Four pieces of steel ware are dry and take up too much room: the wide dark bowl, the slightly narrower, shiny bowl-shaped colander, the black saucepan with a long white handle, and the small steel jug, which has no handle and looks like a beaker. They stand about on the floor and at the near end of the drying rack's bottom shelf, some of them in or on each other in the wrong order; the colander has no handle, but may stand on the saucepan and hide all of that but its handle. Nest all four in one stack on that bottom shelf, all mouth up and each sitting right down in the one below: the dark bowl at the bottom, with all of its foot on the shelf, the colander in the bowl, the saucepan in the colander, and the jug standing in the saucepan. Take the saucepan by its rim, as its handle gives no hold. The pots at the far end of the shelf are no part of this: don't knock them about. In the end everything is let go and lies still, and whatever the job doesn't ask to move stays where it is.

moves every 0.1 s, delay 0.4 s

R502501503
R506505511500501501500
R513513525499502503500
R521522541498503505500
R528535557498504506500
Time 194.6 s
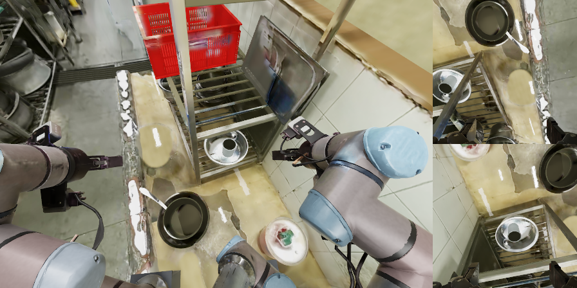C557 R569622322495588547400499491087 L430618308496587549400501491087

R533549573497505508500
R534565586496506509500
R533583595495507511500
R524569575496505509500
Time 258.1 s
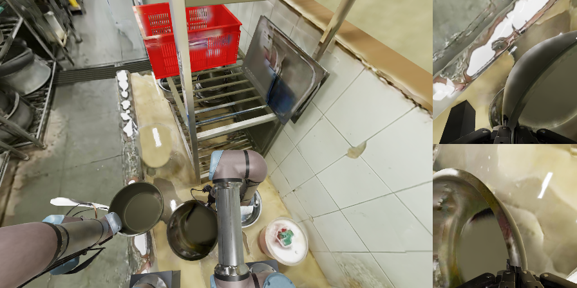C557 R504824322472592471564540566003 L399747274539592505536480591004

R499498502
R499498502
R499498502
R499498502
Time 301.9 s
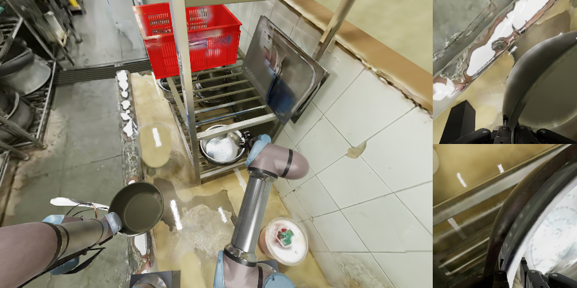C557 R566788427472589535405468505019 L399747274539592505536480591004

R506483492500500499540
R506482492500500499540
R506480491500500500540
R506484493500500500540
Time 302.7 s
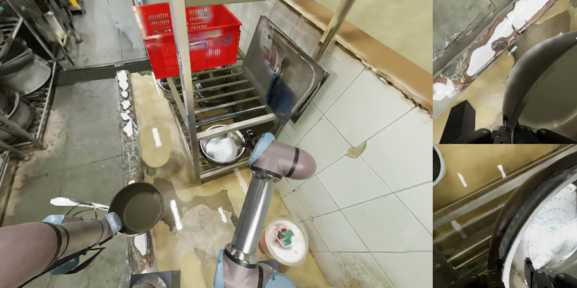C557 R569779424472589535405469504038 L399747274539592505536480591004

R501499499
hold
hold
hold
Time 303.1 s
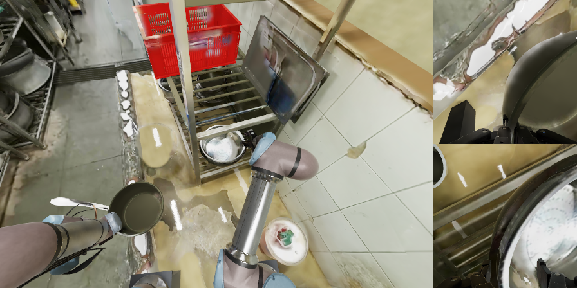C557 R569777423472589536405469504062 L399747274539592505536480591004

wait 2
R501499499500498499500
R501499499501497498500
R501500499501495498500
R500500499502494497500
R500500499502492496500
R500500499503490496500
R500500499504488495500
R500500499504487494500
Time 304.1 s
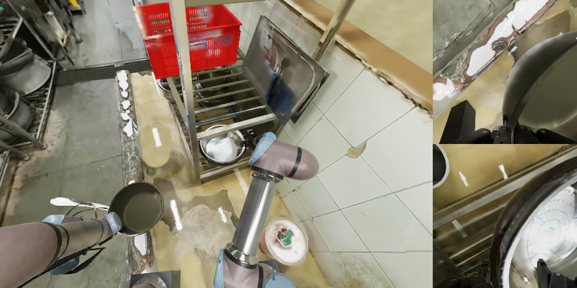C557 R570777423472589536405470501062 L399747274539592505536480591004

R500500499504486494500
R501500499505484493500
R501500499505483492500
R501500499506481492500
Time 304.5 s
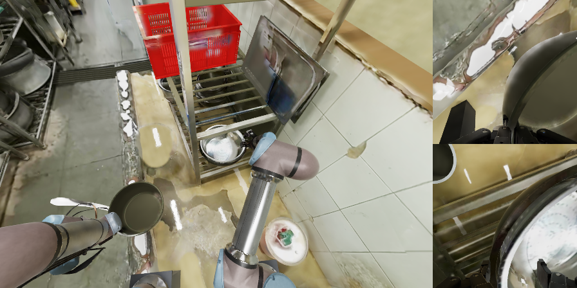C557 R570777423473589536404474492062 L399747274539592505536480591004

R501500499506480491500
R501500499506478491500
R501500499507477490500
R501500498507476490500
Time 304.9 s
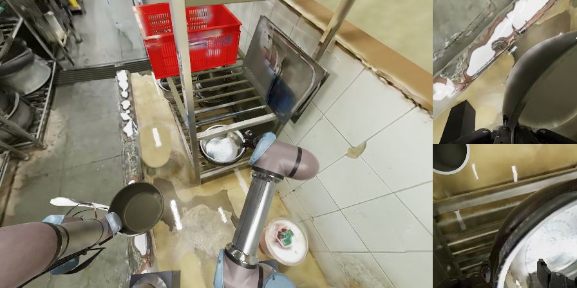C557 R570776423473589536404479481062 L399747274539592505536480591004

R501500498507475489500
R501500498507474489500
R501500498508473488500
R501500498508472487500
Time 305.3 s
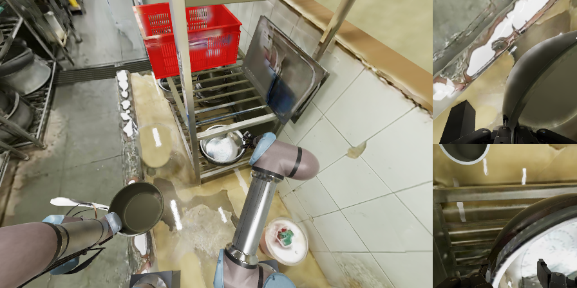C557 R570776422473590536409489460062 L399747274539592505536480591004

R501500498508470487500
R501500498508469487500
R501500498509468486500
R501500498509467486500
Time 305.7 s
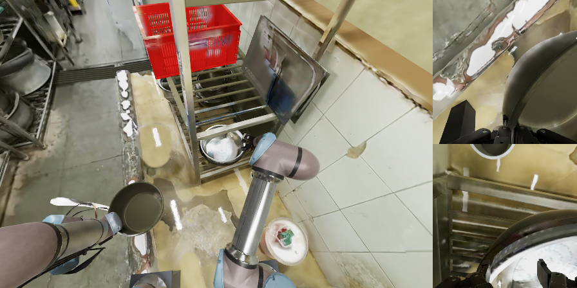C557 R571776422474590536418499443062 L399747274539592505536480591004

R501500497509467486500
R501499498509466485500
R502499497509465485500
R502499497509464484500
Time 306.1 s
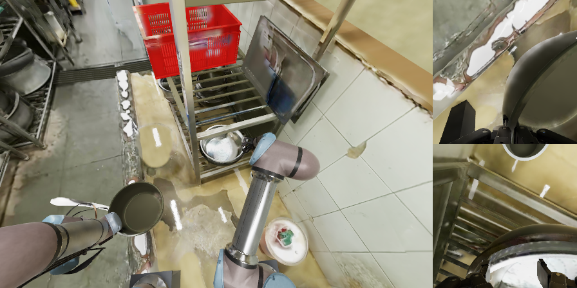C557 R571776421475590536438513423062 L399747274539592505536480591004

R502500497509463484500
R502500497509463484500
R502500497509462484500
R502500497509461483500
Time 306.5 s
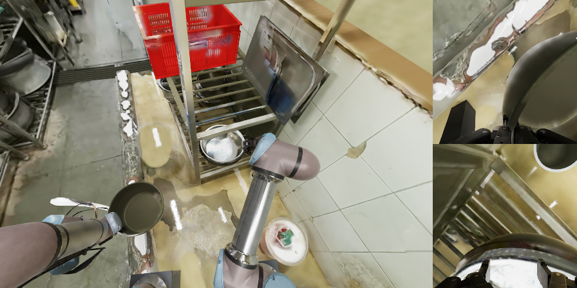C557 R572776421476590536465526410062 L399747274539592505536480591004

R502500497510461483500
R502500497510460483500
R502500497510460483500
R502500497509459483500
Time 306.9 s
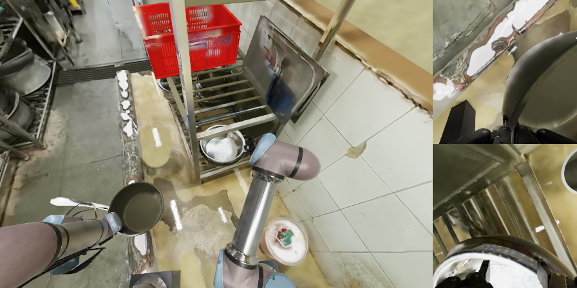C557 R572776420477591535498536407062 L399747274539592505536480591004

R503500497509459482500
R503499497509459482500
R503499497509458482500
R502499497509458482500
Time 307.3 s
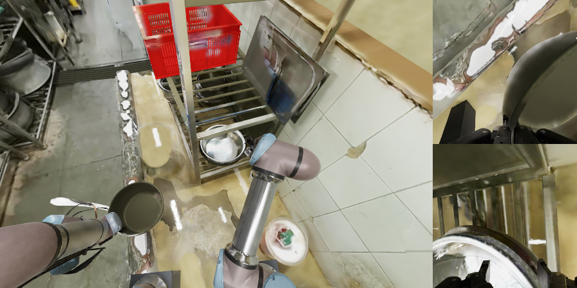C557 R573776419478591535534541415062 L399747274539592505536480591004

R502500497509458482500
R502500497509458482500
R503500497509457482500
R503500497509457481500
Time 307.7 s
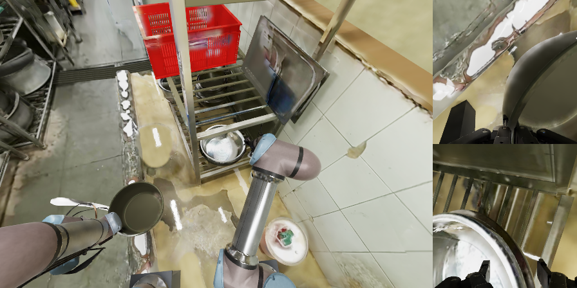C557 R573776419479591535563540433062 L399747274539592505536480591004

R503500497508457481500
R503499497508457481500
R503499497508457481500
R503499497508457482500
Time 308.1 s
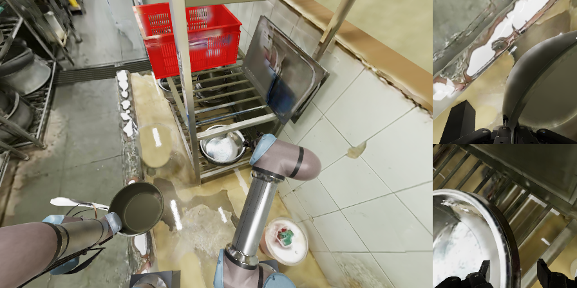C557 R574776418480592535587533463062 L399747274539592505536480591004

R502499497508457482500
R502500497507457482500
R503500497507458482500
R503500497507458482500
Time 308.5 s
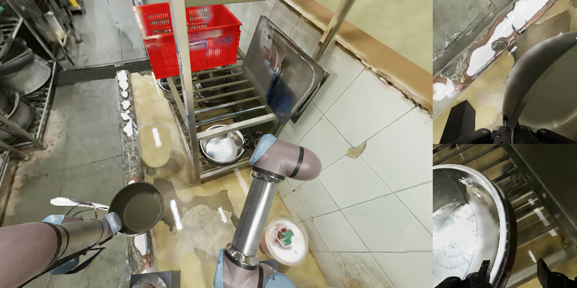C557 R575775417482592534598519499062 L399747274539592505536480591004

R503499497507458482500
R503499497507458482500
R503499497507458482500
R503499498506459482500
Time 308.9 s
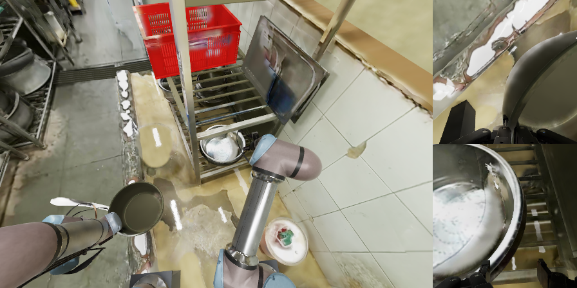C557 R576775416484593534592502539062 L399747274539592505536480591004

R503499498506460483500
R503499498506460483500
R503499498506461483500
R503499498505461483500
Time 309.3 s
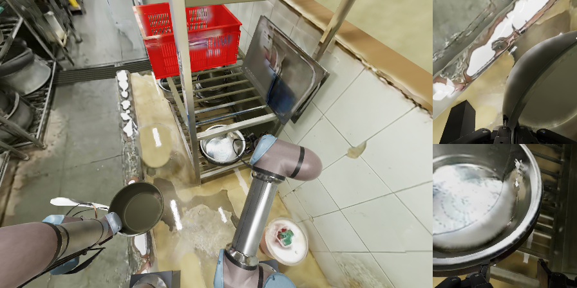C557 R577775416485593535575488565062 L399747274539592505536480591004

R503500498505461483500
R502500498505462484500
R502499498505463484500
R502499498505464485500
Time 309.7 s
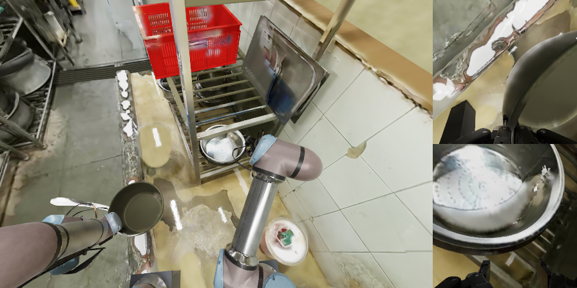C557 R577775415487593535543474586062 L399747274539592505536480591004

R502499498504464485500
R502499498504465485500
R502499498504466485500
R502499498504467486500
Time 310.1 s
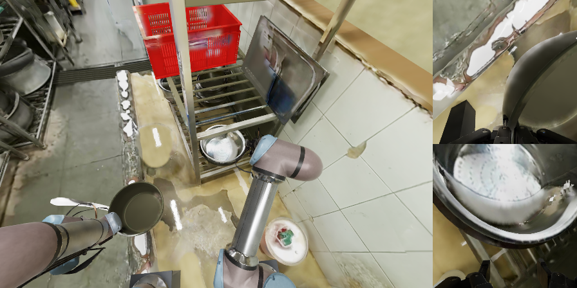C557 R578775415489593535510466593062 L399747274539592505536480591004

R502499498504468486500
R501499498503469487500
R502500498503470487500
R501500498503471488500
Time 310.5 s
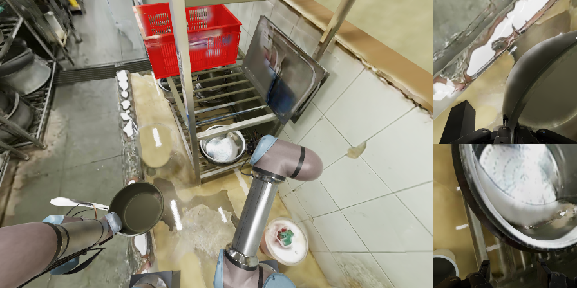C557 R579774415490593535483463591062 L399747274539592505536480591004

R501500498503472488500
R501499499503473489500
R501499499502474489500
R502499499502476490500
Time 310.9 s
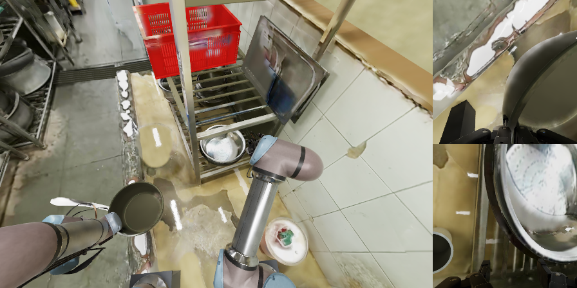C557 R579774414491593536456464582062 L399747274539592505536480591004

R502499499502477490500
R501500498502478491500
R501500498502480491500
R501500499502481492500
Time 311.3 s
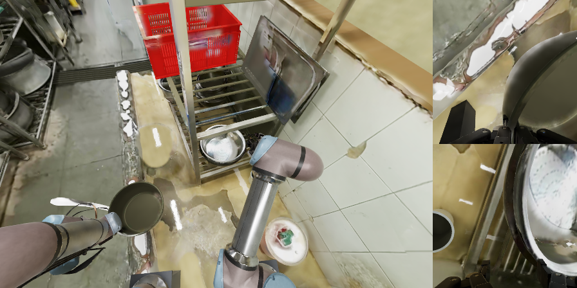C557 R580774414491593536433468567062 L399747274539592505536480591004

R501500499501483492500
R501500499501484493500
R501500499501486494500
R500500499501487495500
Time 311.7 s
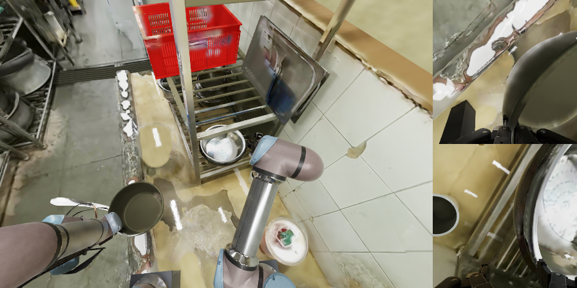C557 R580774413492593536421472554062 L399747274539592505536480591004

R500500499501489495500
R500500499501490496500
R500500500501492496500
R500500500500494497500
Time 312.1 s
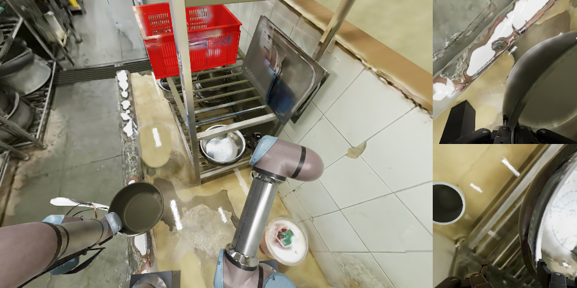C557 R580774413493593536412477542062 L399747274539592505536480591004

R500500500500496498500
hold
hold
hold
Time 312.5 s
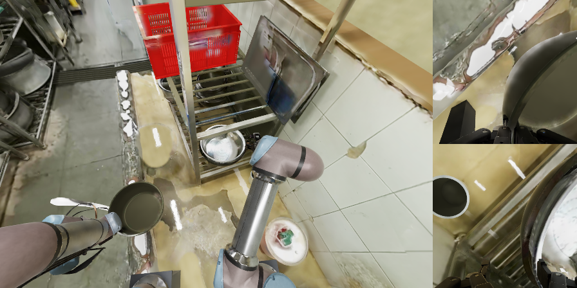C557 R580774413493593536408480534062 L399747274539592505536480591004

hold
hold
R501505499500501499500
R505517494499507497500
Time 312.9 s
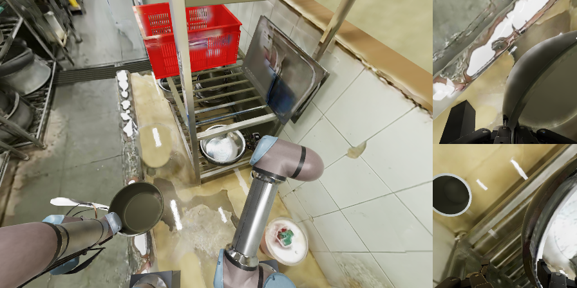C557 R581774413493593536408480533062 L399747274539592505536480591004

R512536486497514494500
R518558475496524491500
R525576464496532488500
R530587452497540484500
R533592441500545481500
R534590431503548479500
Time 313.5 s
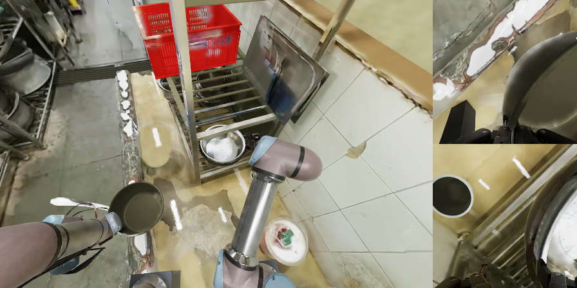C557 R582778411499594535409484539062 L399747274539592505536480591004

R533583425506549478500
R531572422509547478500
R526558424511542480500
R521545432512535482500
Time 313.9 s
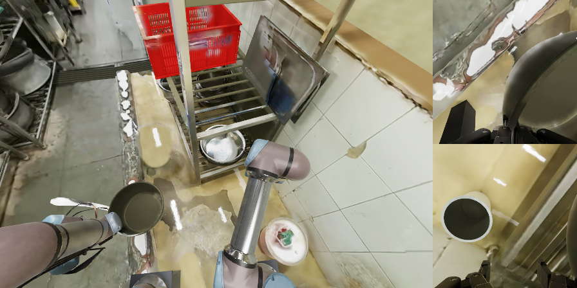C557 R589796402519593531423495563062 L399747274539592505536480591004

R515531447510526486500
R509520464507516491500
R505512478504509495500
R502507488502505497500
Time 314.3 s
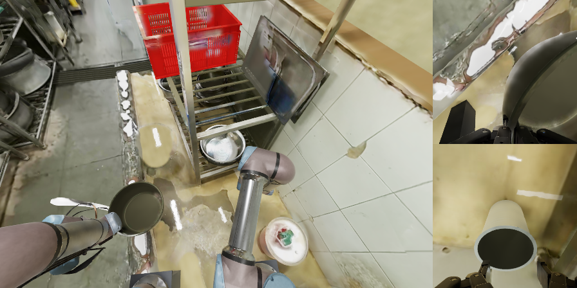C557 R597815383549584523456501590062 L399747274539592505536480591004

R501504493
R500503496
R500502497
R500502498
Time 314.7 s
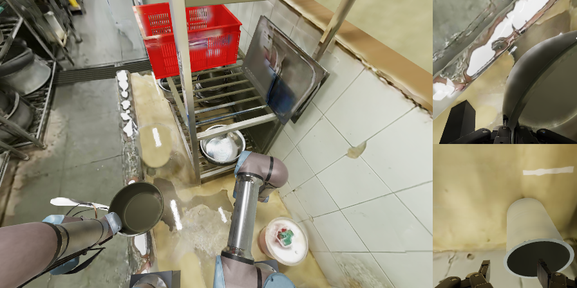C557 R600820375558579520468499595062 L399747274539592505536480591004

R500502498
R500502498
R500502498
R500502498
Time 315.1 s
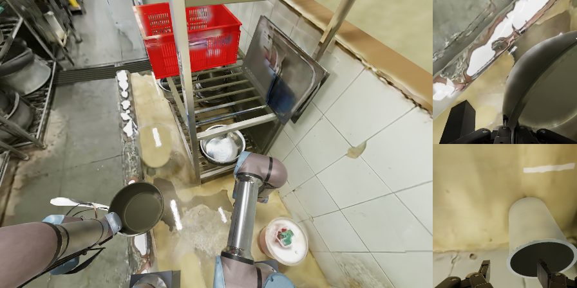C557 R600820374558579520469499595062 L399747274539592505536480591004

R500502498
R500502498
hold
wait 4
R503504502500500501486
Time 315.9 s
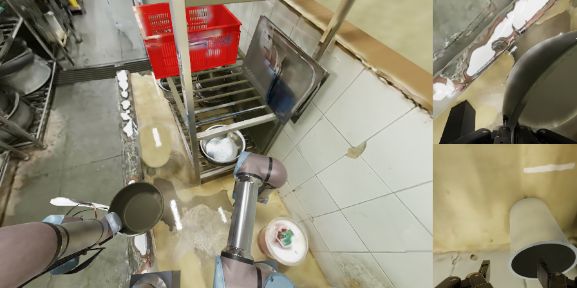C557 R600821374559579520469499595062 L399747274539592505536480591004

R507509503500500501486
R510513504500500501486
R512517504
R513518504
R513519505
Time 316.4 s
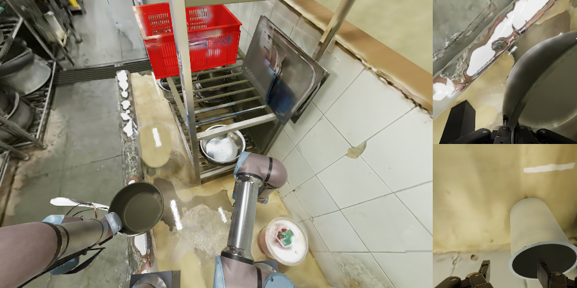C557 R600821374558579520470498595062 L399747274539592505536480591004

R513519505
R513518505
R512517504
R510515504
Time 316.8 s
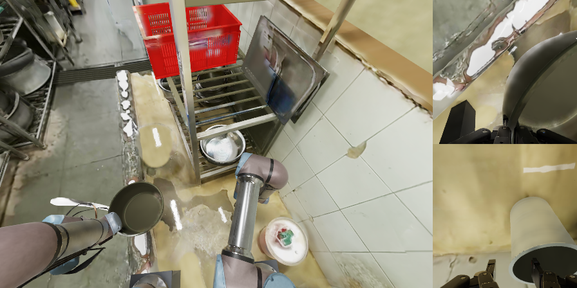C557 R603824375558579520470498595048 L399747274539592505536480591004

R507511503500499500460
R504507502500499500460
R502504501500499500460
R501502501
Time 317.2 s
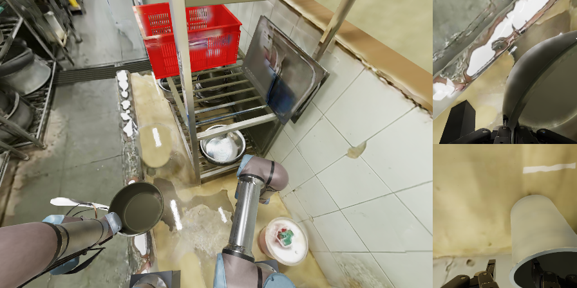C557 R606829376558579520470498595048 L399747274539592505536480591004

R501501501500500500464
R500500501500500500479
R500500501500500500491
R500500500500500500492
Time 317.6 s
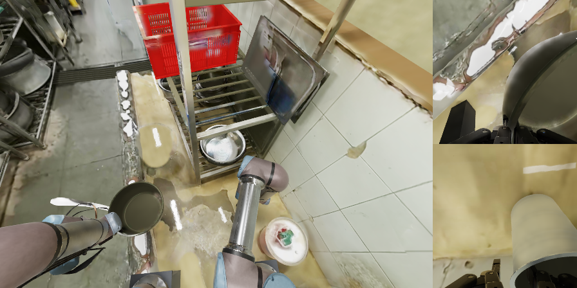C557 R607831376558579520469498595028 L399747274539592505536480591004

R500500500500500500492
hold
hold
hold
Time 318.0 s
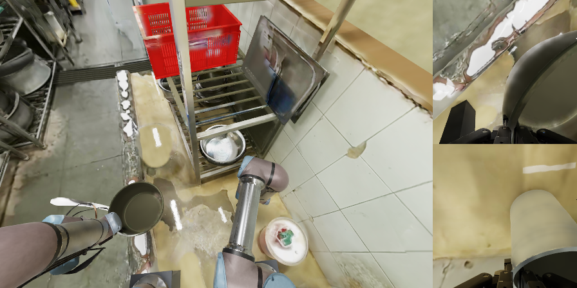C557 R607831376558579520469498595008 L399747274539592505536480591004

hold
R500494500
R500488500
R500482500
R500482502
R500479503
R500478503
R500476503
R500479502
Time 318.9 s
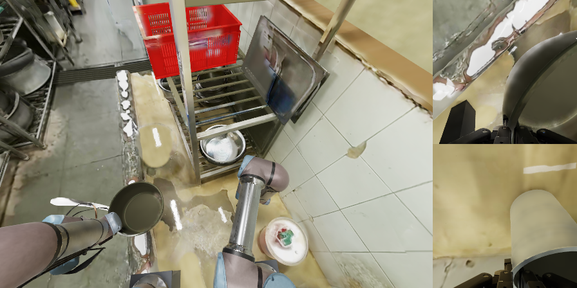C557 R607829376558579520469498595008 L399747274539592505536480591004

R500484502
R500490502
R500493502
R500495503
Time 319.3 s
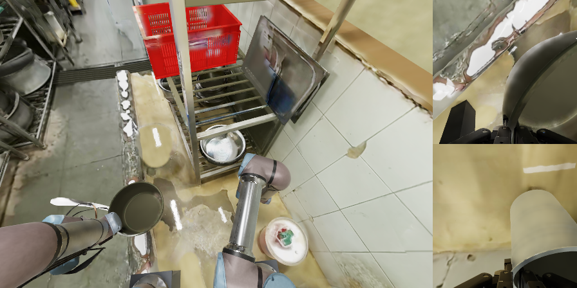C557 R607824376558579520469498595008 L399747274539592505536480591004

R500496503
R501497503
R500497502
R500498502
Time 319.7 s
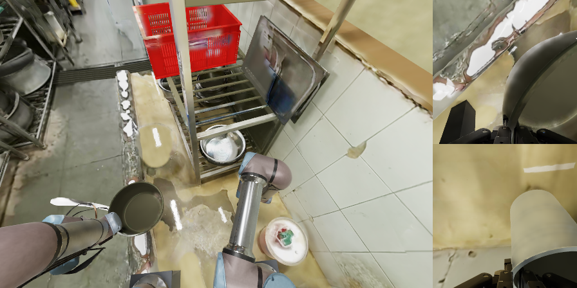C557 R607822376558579520469498595008 L399747274539592505536480591004

R500498502
R500498502
R500498502
R500498502
R500498502
R500498502
R500498502
R500498501
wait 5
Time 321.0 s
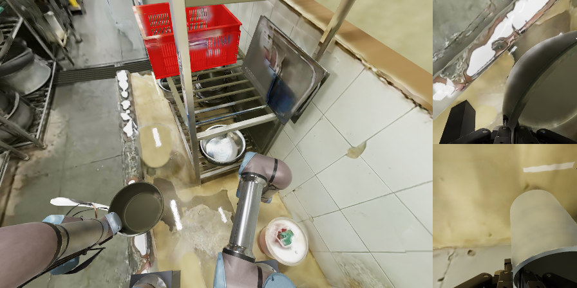C557 R607821376558579520469498595008 L399747274539592505536480591004

R502500499
R505496497498498501492
R510490495497495503492
R516481491495491505492
R521472487494487507492
R526463482493484508492
R529454477493480509492
R530445472494477510492
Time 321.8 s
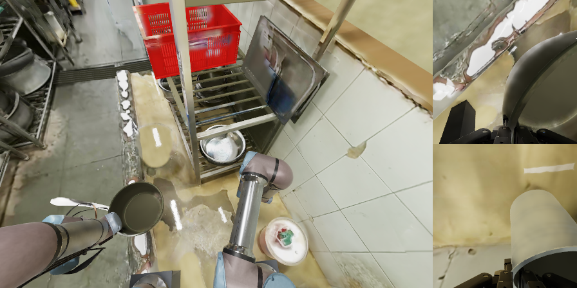C557 R609820376556580520467499594008 L399747274539592505536480591004

R530437467495474510492
R527430463497471509492
R523423459499469508492
R518418455501468506492
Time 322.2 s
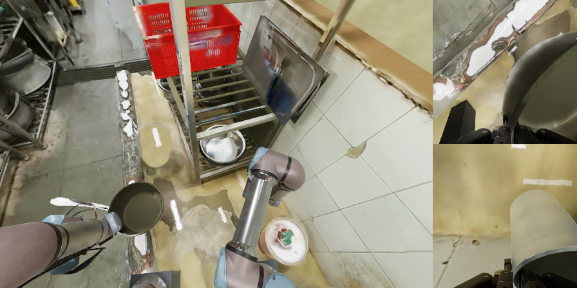C557 R614812372549584522456502590008 L399747274539592505536480591004

R513414453504467504492
R507412452506467502492
R501411453508468500492
R496413455509469497492
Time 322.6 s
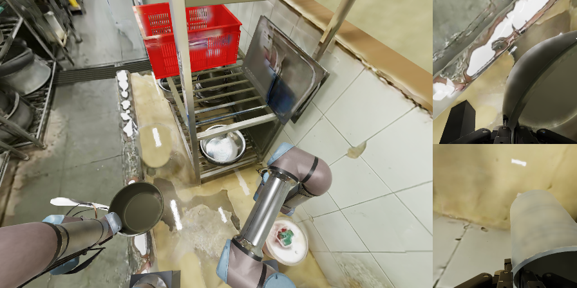C557 R622794362534589530434500575008 L399747274539592505536480591004

R491416457510471496492
R488422461510474494492
R486429466510477493492
R485439472509481493492
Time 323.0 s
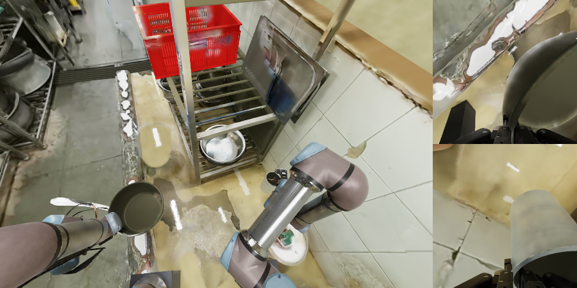C557 R624772351523588542416495554008 L399747274539592505536480591004

R487450478507485494492
R489464484505489495492
R493477490503493497492
R496487494502496498492
